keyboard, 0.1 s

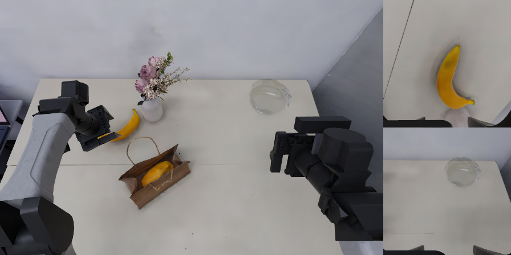R 246 523 193, -1 64 77, 100 0 1, 74. L -260 638 340, -1 97 26, -44 -24 87, 64. Camera 751, 0 88 47, 100 0 0

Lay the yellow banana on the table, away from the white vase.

L> f4 x1
